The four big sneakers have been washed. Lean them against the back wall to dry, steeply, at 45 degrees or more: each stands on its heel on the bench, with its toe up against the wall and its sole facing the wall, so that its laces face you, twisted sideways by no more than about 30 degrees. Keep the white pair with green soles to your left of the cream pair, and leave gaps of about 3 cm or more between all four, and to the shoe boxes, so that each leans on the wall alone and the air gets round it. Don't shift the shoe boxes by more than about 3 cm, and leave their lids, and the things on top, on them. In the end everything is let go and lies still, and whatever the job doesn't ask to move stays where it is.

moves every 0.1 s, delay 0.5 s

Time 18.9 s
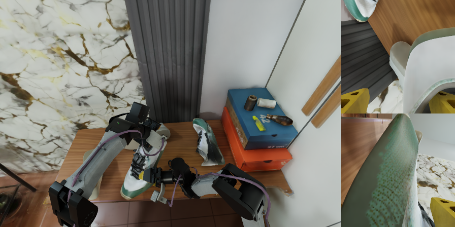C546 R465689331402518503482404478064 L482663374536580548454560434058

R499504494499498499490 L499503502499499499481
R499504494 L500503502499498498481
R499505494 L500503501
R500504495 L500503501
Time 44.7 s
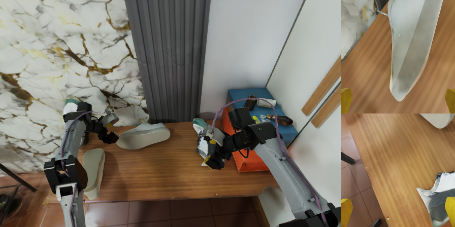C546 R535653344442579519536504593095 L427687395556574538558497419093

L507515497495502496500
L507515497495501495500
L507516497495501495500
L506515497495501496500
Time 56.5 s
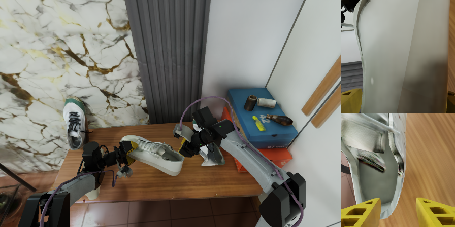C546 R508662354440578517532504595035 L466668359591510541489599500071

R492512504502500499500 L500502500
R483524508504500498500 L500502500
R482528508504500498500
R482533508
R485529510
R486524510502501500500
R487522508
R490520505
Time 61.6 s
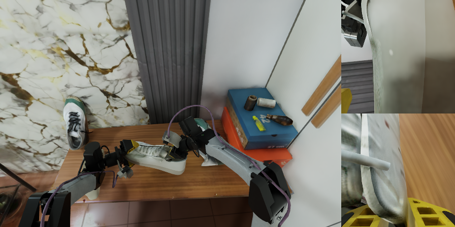C546 R497678360441578522530496595017 L467670358591511539490599495094

R497485520511518507490 L483503482482498495500
R499489521513522506490 L488505485478496493500
R501493524513525506490 L492505488474494492500
R503494528514528507490 L492505492471492490500
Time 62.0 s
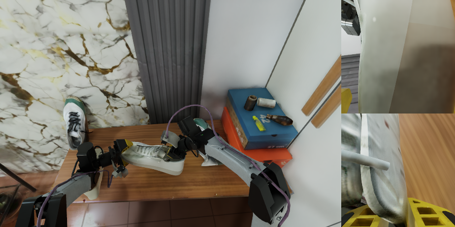C546 R495676359438576521528497596017 L459669359588512545488599497094

R505491531516530507490 L491505495470489490500
R506487533517531508490 L489503497470488489500
R507482533519531510490 L489498497472487489500
R508479532520532511490 L488494498474486489500
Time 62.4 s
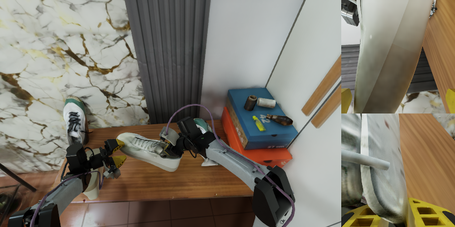C546 R492671361436569533540493591017 L452666357586513549492599488094

R511479531520533512490 L489493498476487489500
R512478531520534512490 L490493498477488489500
R513478530520534513490 L492495498479489490500
R515480530520535513490 L493496497481490490500
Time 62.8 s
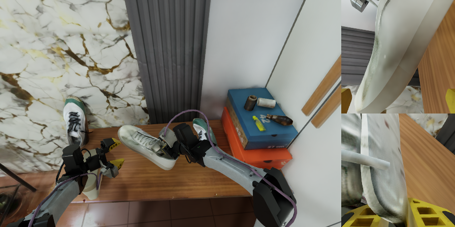C546 R491674365442564551558489581017 L448665356582517555503594466094

R517489529519536512490 L496498497486494493500
R519499527518537510490 L498501498490496495500
R521512525516537507490 L500502498493499496500
R523519521513535505490 L501503498494500497500
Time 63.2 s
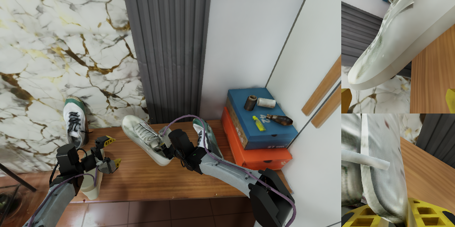C546 R490672369450553569575486565017 L444662356576521562516586452094

R524517518512531504490 L501502498495500497500
R524512516511528503490 L501502498496500498500
R523507514512526503490 L501501498497500498500
R521505513511524503490
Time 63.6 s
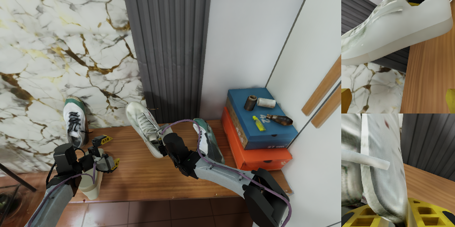C546 R489668373463539585589487545017 L442661357572523565524580445094

R519504511511522503490
R518503510510521503490
R517502510511521503490 L501498499
R516501510511521503490 L501498500
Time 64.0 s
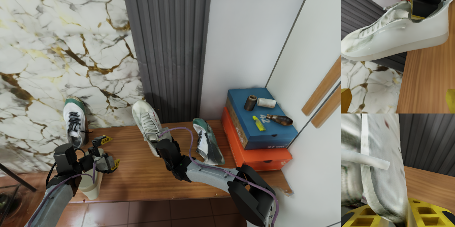C546 R490674376478534591595485528017 L442662356572523565526578443094

R516497510510519503490
R516495508509517503490
R516492507509515503490
R516492507509515503490
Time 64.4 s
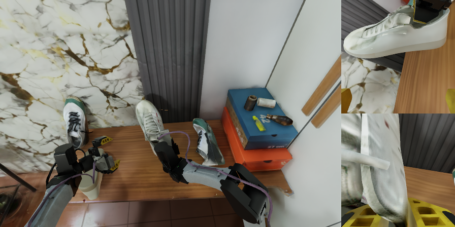C546 R491678377487531594597484519017 L442662356572524565527577442094

R516494506508514503490
R515495506508514502490
R515496505507513502490
R514495503505511501490
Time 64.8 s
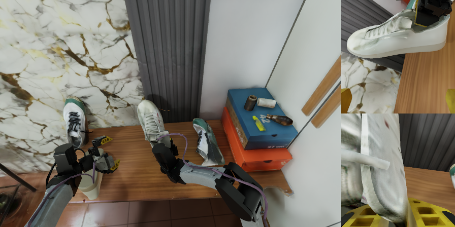C546 R491679378491529595598484514017 L442662356572524565527577442094

R513494502504509501490
R511493501503507500490
R508495500502505500490
R505498500501503499490
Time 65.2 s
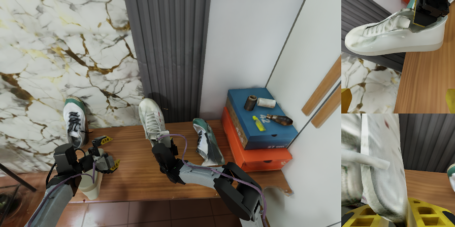C546 R491679379494526596598486510017 L442662356572524565527577442094

R503500500
hold
hold
hold
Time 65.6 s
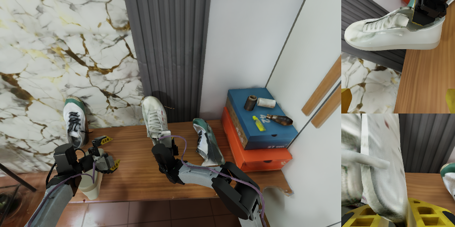C546 R493678380500522597599487503017 L442662356572524565527577442094

R499500509501500504490
R497498517503501509490
R495502528507501513490
R494508534510500515490
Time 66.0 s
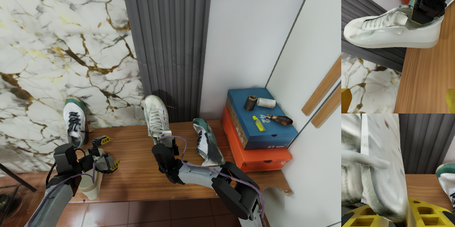C546 R495677380503521598599487500017 L442662356573524565527577442094

R496516534511499514490
R496519531511498512490
R494519524508496508490
R492516520506495506490
R493514514503495502490
R494514510500495500490
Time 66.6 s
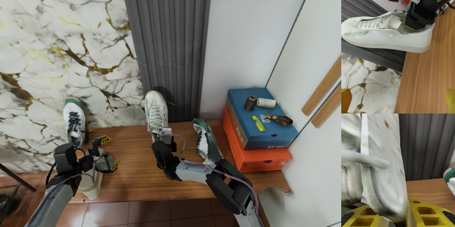C546 R493678387503515599600498497017 L442662356573523565527577442094

R496516507497496497490
R497518506495496496490
R498520505495497496490
R499523505494497496490
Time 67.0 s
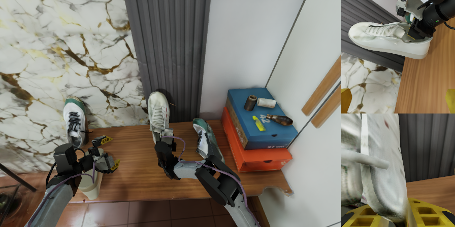C546 R492687394504510599600505496017 L442661356573523565527577442094

R499522504495497496490
R500519503495497497490
R499514506493497497490
R499510509492497498490
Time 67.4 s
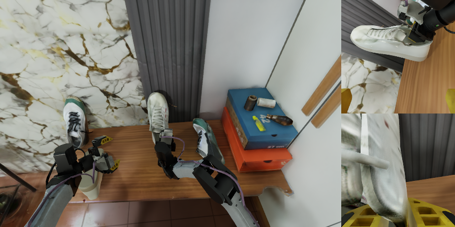C546 R492689395503510599600505497017 L442661356573523565527577442094

R499509512490497498490
R499510510491497498490
R500509509492497498490
R499507508492497498490
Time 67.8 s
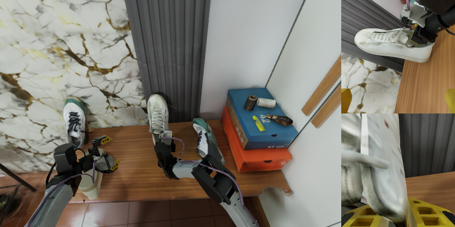C546 R492692396503512599600503497017 L442661356573523565527577442094

R499507506494497498490
R499506505495497498490
R500508502496497499490
R500509502496497499490
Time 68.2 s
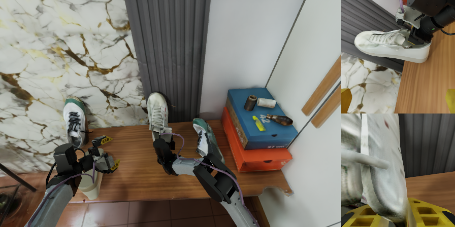C546 R491692398503516599600503496017 L442661356573523565527577442094

R500508502497497499490
R501507502497497498490
R501507502497498498490
R501507502497498498490
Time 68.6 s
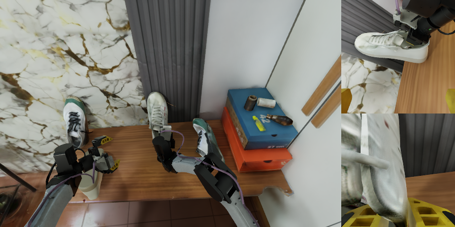C546 R491691400503520598600502497017 L442661356573523565527577442094

R502507502497498497490
R502506501497499497490
R502506501497499497490
R502505500498499497490
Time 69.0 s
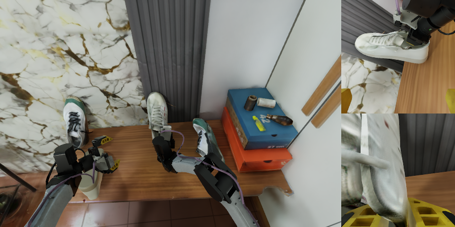C546 R491692400502520598600503497017 L442661356573523565527577442094

R500504499498499497490
R499503498
R499502497
R499502497
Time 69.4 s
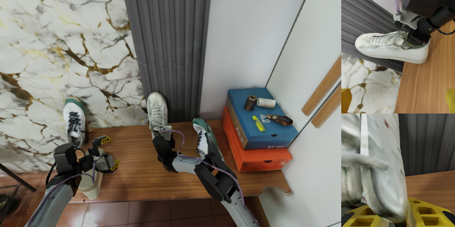C546 R491692400501521598600503498017 L442661356573523565527577442094

R499502498
R499502498
R499502498
R499503498
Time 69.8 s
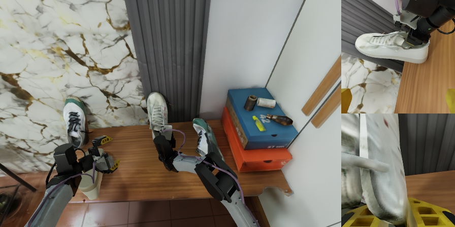C546 R491693401500522598600503499017 L442661356573523565527577442094

R500502498
R500502498
R501502499
R501502499
R502501499500500499525
R503500499500500500525
R503500499500500501521
R502498499501501504500
R501497499502501505500
R500497499502501506500
R501496499502501506500
R501497499502501507500
R501497500502501506500
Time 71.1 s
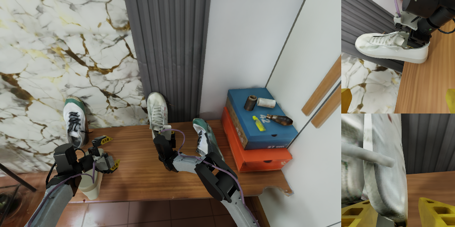C546 R491694401501523597600498500040 L442661356573523565527577442094

R501497499502501506500
R500498499501501504500
R500499499
hold
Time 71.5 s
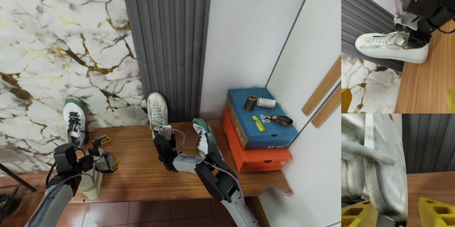C546 R491694401501523597600497500040 L442661356573523565527577442094

hold
hold
hold
R500499494
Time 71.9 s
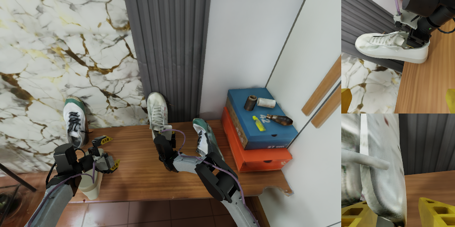C546 R491693401500522597600501499040 L442661356573523565527577442094

R500498488
R500495478
R497492471
R496488467501499500500 L513507501497502499464
R498485468501498501500 L527514503493504498464
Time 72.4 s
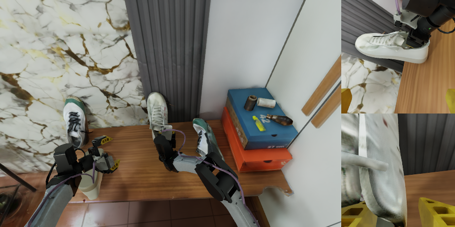C546 R491693401500522597600502499040 L442661356573523565527577442094

R502485471 L535519505491504497480
R509481477500497500500 L537526508487503496500
R513478480500495500500 L535529510486501496500
R515476481499492499500 L536530510485501496500
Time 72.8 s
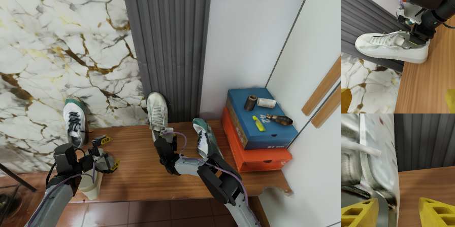C546 R493691394500523597600501499040 L442661356573523565527577442086

R509482487499493499500 L526524509488499497500
R510482489498490498500 L525523509489499498500
R515485490497489496500 L528522509489499498500
R522484488496487494500 L536525509488501497500
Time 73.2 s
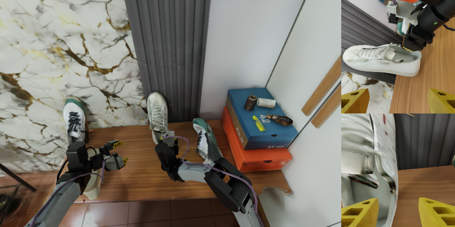C546 R495685385497523597600503502040 L455665356578525557523573436058

R516487492497489494500 L528520509490500497500
R513485490497487494500 L527518510490499497500
R513489488496486494500 L530517510490499497500
R518490485495484493500 L537519510489500497500
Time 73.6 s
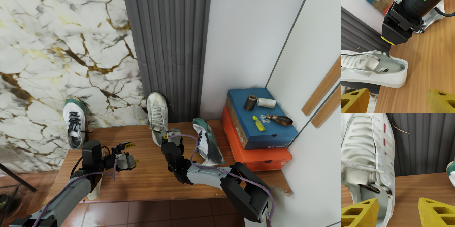C546 R499675380490521597599507509040 L465671357581528551522565427058

R514493489496487494500 L530519508491500498500
R513491488497487494500 L528520508490499498500
R512494486496485493500 L531520509490499498500
R517493483495484492500 L538522509489500497500
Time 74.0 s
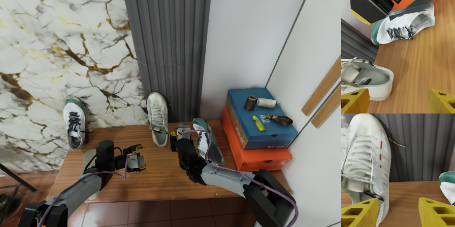C546 R507665377481520596598507518040 L476678357584531544521557420058

R513494487496487493500 L531520507491500498500
R512493485497486494500 L529521506491499498500
R512497484496485493500 L531520507490499497500
R515497481495483493500 L538523507490500497500
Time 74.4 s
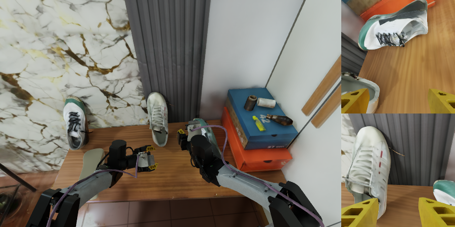C546 R515656374472519594596507528040 L487683358587532538519549415058

R512498485496486494500 L532521505491500498500
R510496483496485494500 L531522504490499498500
R510497482495484494500 L532521506490499497500
R514493480496483494500 L538524507489500497500
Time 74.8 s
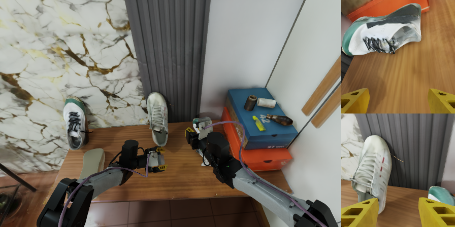C546 R523647370463517591593506537040 L498688358589533532517541410058

R510491484497486495500 L531523504491500498500
R508485482499485496500 L528524502491499498500
R509484480499484496500 L528522503491499498500
R514482477498483497500 L533523504491499497500
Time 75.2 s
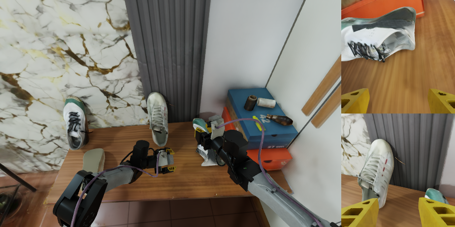C546 R530640366455517588589504544040 L508692358591533526515534407058

R510486482498486497500 L526521503492499498500
R505486480498485497500 L522522501492499499500
R503491481497484497500 L519520502493499499500
R506492482497485498500 L520519504494499499500
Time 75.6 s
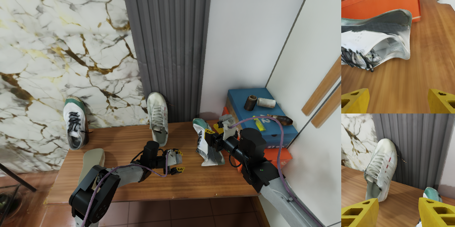C546 R538635360446518582584503554040 L519698359592532521513525404058

R506492483498487498500 L519521501494499499500
R501493484498488499500 L512519500495499500500
R499495486498489499500 L506516501496498501500
R499496490498490499500 L502513503497498501500
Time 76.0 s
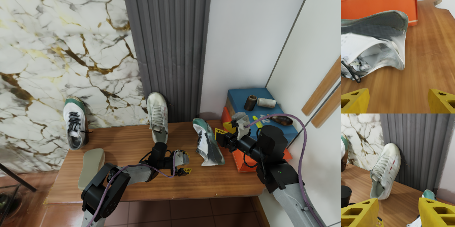C546 R545628355439517578579501562040 L528701359594531517512518402058

R500497492498492499500 L502512504498498501500
R500498493498493499500 L501512503498498501500
R500498494498493500500 L501513503498498501500
R500497494499494500500 L501513502498498501500
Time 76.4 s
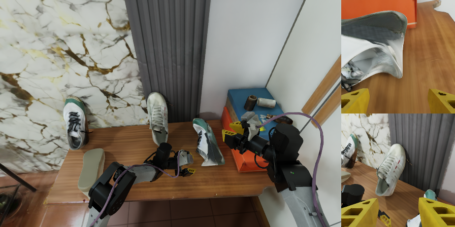C546 R549624350434517573574500567040 L533704358594530515511515402058

R500497495499494500500 L501509501
R498498497499495499500 L501503501
R498499499499495499500 L501498501
R497501500498496499500 L501498500
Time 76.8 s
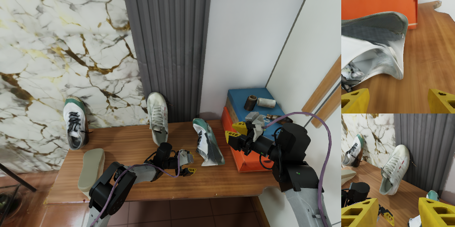C546 R551622348430517570571500571040 L533704359594529515511514402058

R498502501498497500500
R498502502498497500500
R498502502498497500500
R499502503
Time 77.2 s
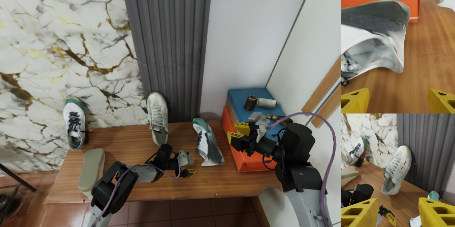C546 R551620346429516568569500572040 L533707359594531516513512402058

R500503503
R500503502
R500502501
hold
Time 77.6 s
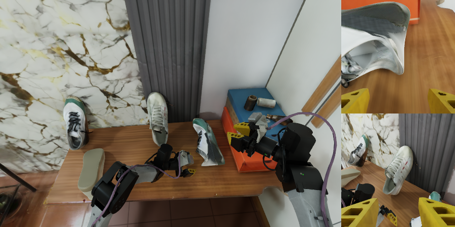C546 R551620346427516567568500574040 L533707359594530516513513402058

hold
hold
L514503500499500501500
L527506500498501501500
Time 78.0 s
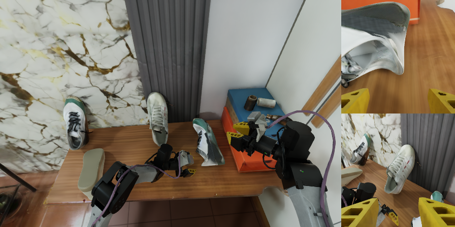C546 R551621346426517565566501575040 L533707359594530516513513402058

L527508500497501502500
L524515499496500503500
L517519501495499504500
L516518503495498503500
L513517503496498503500
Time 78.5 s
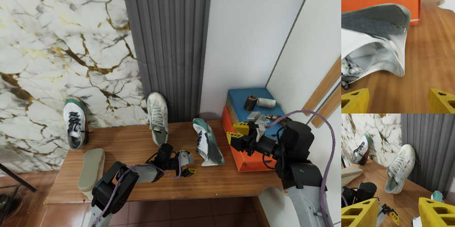C546 R551621346426517565566501575040 L535706360594529516512514402058

L511515501496498503500
L510513501497499503500
L506511501497499502500
L504511501497499502500
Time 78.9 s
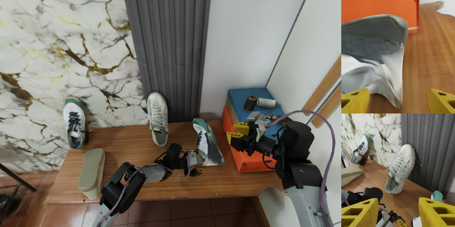C546 R551621346426517565566501575040 L545707360595529514510514402058

L504512501497499502500
L505512501497499502500
L502509501498499502500
L498507501
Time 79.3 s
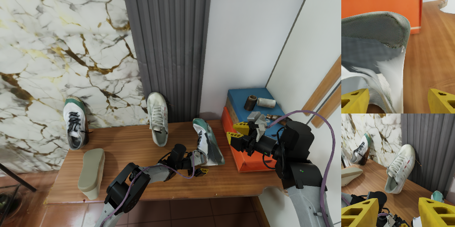C546 R551621346426517565566501575040 L549709361595529514511513401058

L497505501498499502460
L497505502498499502460
L497505502498499502460
L498504501499500501478
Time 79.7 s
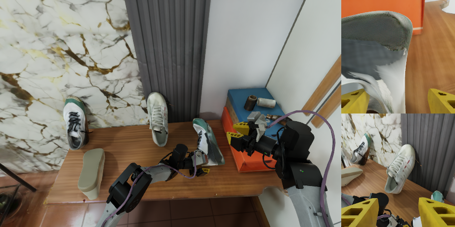C546 R551621346426517565566501575040 L551710362595529514511513401058

L498501503503500500483
L499498505504499500485
L499498504504499500485
L500498504504499500485
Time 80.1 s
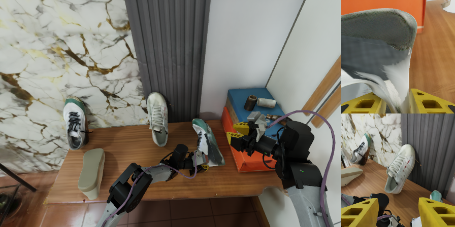C546 R551621346426517565566501575040 L551711361594530514511510401020

L500498503504500500490
L500498502503500500490
L500498502
L500498502
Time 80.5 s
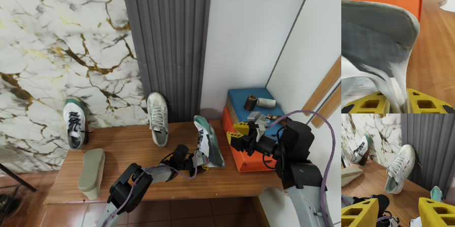C546 R551621346426517565566501575040 L551712360594531513511508401016

L500498502
L500497502
L500497502
L500498502
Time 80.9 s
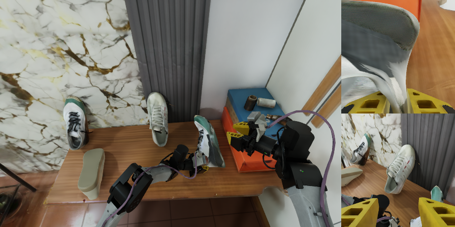C546 R551621346426517565566501575040 L551712360594532513510510401016

L500498501
L500498502
L500498501
L501498501
L500498501
L503481504504500497490
L505465506508500494490
L506443508513500491490
L508421508518501487490
L508423506517502487490
L508424504515504487490
L508429502514504488490
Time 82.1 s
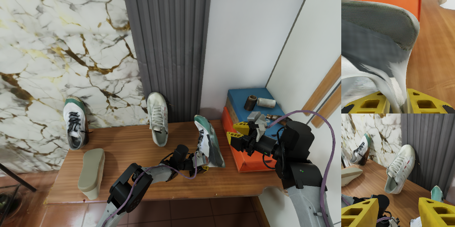C546 R551621346426517565566501575041 L551712361594532513510511401016

L500415500513502491490
L499420498512502492490
L499425497511502492490
L494416496511501493490
